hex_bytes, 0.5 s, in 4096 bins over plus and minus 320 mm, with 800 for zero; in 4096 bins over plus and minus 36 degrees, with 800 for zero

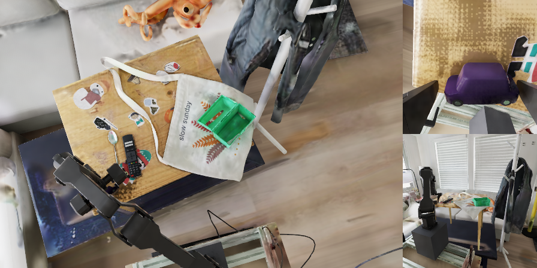R -315 1085 119, 16 97 -18, 73 0 68, 86. Camera 1105, 0 96 29, 100 0 0

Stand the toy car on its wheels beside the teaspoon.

8047FD8028128007F430B
